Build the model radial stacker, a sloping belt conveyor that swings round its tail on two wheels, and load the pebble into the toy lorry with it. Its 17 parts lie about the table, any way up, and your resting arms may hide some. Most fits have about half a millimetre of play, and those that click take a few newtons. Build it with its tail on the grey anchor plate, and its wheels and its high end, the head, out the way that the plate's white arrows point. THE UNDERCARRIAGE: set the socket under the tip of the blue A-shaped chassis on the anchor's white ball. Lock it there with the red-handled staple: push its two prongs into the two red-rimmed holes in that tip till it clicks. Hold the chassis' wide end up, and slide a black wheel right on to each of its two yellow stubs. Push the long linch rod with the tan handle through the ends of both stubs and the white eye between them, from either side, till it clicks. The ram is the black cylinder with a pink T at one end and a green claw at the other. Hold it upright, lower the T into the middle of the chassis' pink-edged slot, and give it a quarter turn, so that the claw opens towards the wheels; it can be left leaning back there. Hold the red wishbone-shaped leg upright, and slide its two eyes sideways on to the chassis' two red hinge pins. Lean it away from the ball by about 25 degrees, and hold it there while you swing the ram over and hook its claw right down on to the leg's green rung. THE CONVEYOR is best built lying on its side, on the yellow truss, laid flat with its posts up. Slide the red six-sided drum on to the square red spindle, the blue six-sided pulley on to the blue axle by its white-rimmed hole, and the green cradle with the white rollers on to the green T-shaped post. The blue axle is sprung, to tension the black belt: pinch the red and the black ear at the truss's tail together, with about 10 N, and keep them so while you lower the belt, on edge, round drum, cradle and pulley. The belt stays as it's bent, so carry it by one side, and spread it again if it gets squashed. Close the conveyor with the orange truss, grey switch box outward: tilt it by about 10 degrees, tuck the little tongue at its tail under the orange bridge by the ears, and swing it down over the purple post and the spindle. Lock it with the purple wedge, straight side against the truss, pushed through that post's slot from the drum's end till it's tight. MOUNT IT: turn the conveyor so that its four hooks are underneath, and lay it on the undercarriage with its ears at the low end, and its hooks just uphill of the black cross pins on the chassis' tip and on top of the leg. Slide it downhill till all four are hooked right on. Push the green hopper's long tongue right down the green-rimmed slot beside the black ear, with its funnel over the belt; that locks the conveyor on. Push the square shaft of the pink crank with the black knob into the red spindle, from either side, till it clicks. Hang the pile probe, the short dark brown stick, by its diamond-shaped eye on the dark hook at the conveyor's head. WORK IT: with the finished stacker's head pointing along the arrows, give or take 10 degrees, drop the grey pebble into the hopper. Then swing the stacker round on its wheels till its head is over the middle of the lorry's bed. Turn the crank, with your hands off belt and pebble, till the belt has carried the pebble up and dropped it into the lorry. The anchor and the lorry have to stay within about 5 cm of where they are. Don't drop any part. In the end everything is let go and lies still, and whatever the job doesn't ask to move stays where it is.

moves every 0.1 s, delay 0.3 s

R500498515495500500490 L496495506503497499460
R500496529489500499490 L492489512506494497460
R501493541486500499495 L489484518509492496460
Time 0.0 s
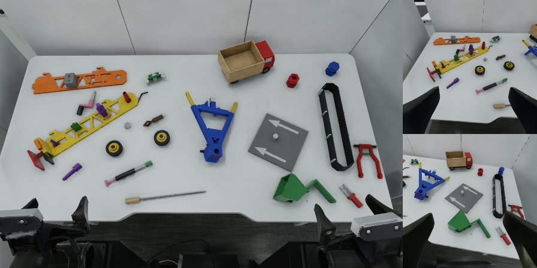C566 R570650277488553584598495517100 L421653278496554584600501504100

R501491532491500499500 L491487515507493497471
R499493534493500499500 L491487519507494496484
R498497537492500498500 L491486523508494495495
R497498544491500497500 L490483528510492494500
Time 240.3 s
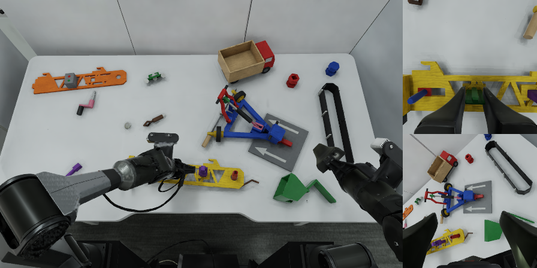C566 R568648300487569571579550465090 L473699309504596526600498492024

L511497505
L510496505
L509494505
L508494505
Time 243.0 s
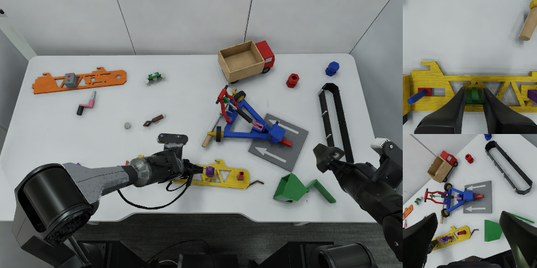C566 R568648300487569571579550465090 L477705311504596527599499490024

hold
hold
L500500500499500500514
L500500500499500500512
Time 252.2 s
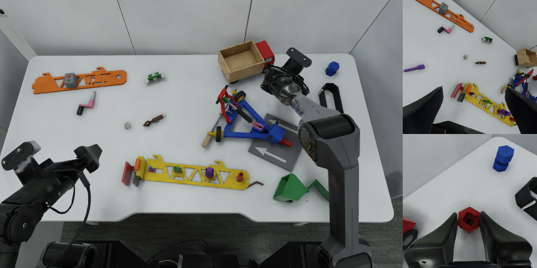C566 R575703391547571553573503432030 L431649300512570570583454532090

R501502499
R501502499
R501502499
R500502499
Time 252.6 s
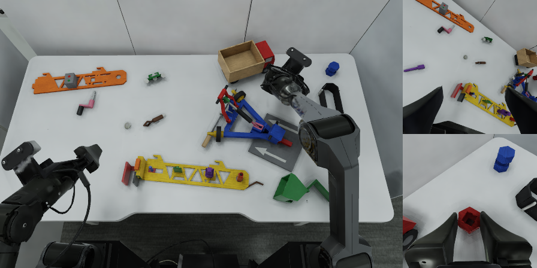C566 R575703391546571553574502433030 L431649300512570570583454532090

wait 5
R500488499
R500474499
R491465489498496503490
R482455480497492506490
R473455475497488508490
R467462473498486509490
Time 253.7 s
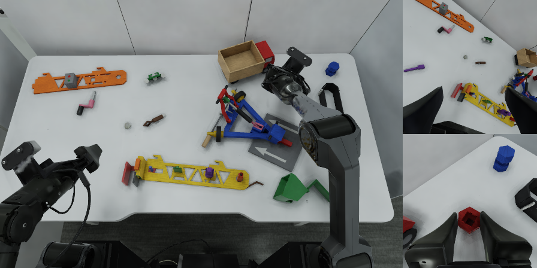C566 R575702390546573551574501433030 L431649300512570570583454532090

R462469473498484509490
R459474472498484508490
R460474472499484508490
R460475471500484508490
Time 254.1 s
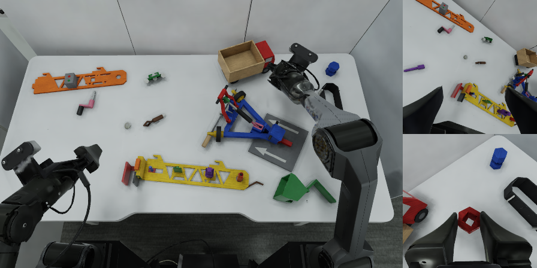C566 R570692382535579550580503440030 L431649300512570570583454532090

R471479481501488506490
R471480481502488506490
R469479477502487507490
R463478471502485508490
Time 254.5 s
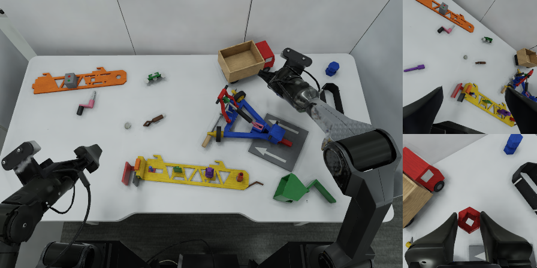C566 R559687372521583551587508452030 L431649300512570570583454532090

R470480480502489506490
R471481479503488506490
R470481475503487507490
R465480469503485508490
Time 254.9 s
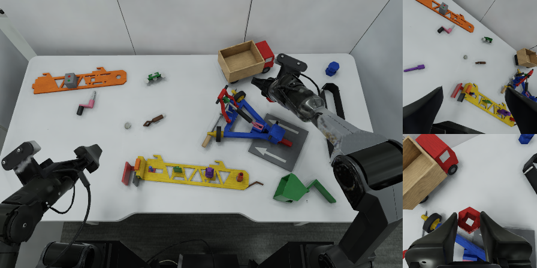C566 R551683365509585552592513463030 L431649300512570570583454532090

R472481478503488506490
R472482477504488506490
R471482474504487507490
R467481468505485508490
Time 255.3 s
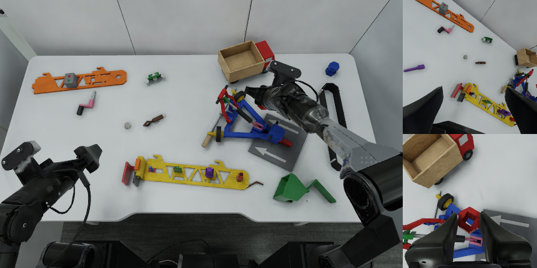C566 R543681357497586551595519474030 L431649300512570570583454532090

R474482477505489506490
R475482476505489506490
R474482472505488507490
R470481465506485508490
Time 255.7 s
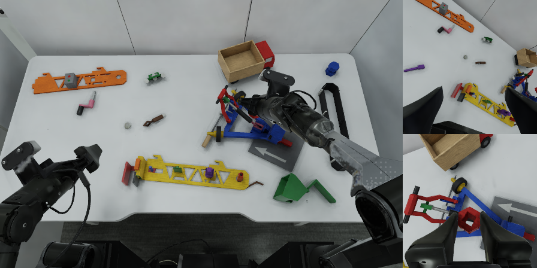C566 R537678349487585551596524484030 L431649300512570570583454532090

R476483475506489507490
R477484474506488507490
R476483470507487507490
R473482463508485508490
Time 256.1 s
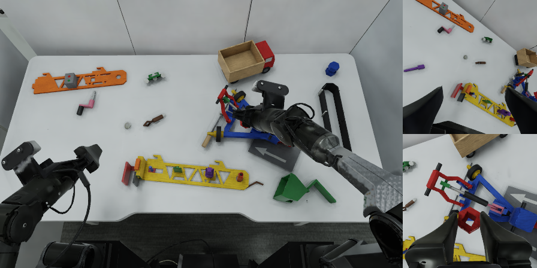C566 R529675339475583550595530498030 L431649300512570570583454532090

R473482460509485509490
R475482460510485509490
R477483461510486509490
R480485459511486509490
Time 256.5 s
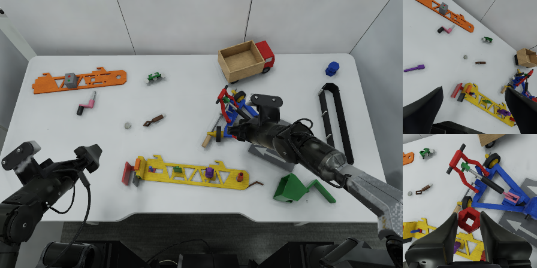C566 R523673329463579549593536512030 L431649300512570570583454532090

R483486458512486509490
R486488461512487508490
R493493462514489505490
R499498463517490503490
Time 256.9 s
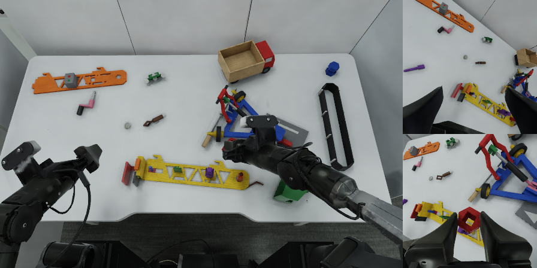C566 R516671316450572548586541529030 L431649300512570570583454532090

R506504473516493500490
R508503485513497497490
R514508493512501492490
R518515501511503486490
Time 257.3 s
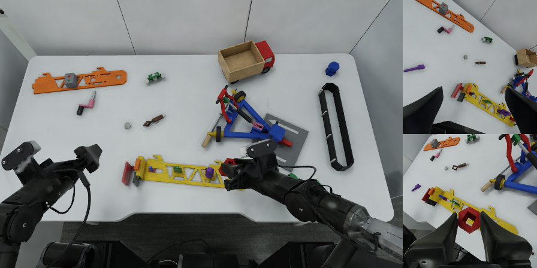C566 R515672303441564549580539545030 L431649300512570570583454532090

R522521507510505483490
R517516508507504486490
R513515509504504487490
R511514509502504488490
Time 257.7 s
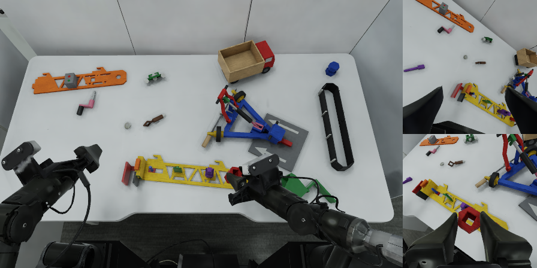C566 R519677301447564556583526548030 L431649300512570570583454532090

R509514509502504488490
R506509509502503490490
R503506507503502494490
R500505504502501497490
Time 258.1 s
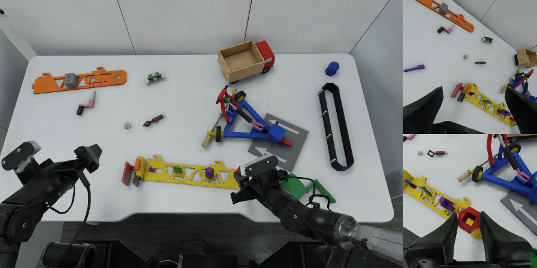C566 R524684303461570560589511544030 L431649300512570570583454532090

R499504503
R498504502502500499490
R498504502
R499504502503499499490
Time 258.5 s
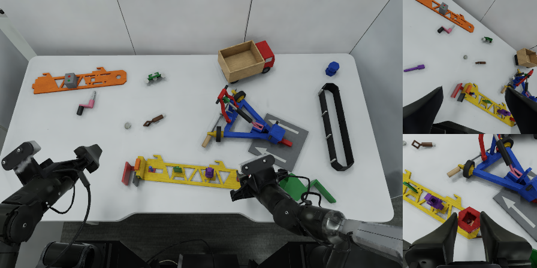C566 R526688305469573561591504541030 L431649300512570570583454532090

R499502501
hold
hold
hold
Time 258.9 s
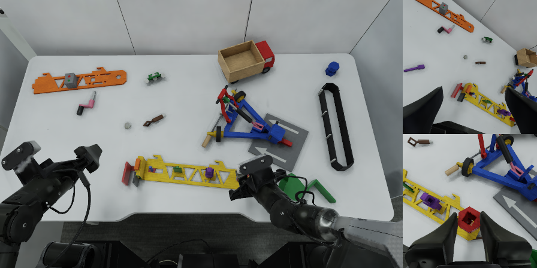C566 R526690306470573561591503540030 L431649300512570570583454532090

hold
R498498499502498499490
R497496500502497499490
R497496500502497499490
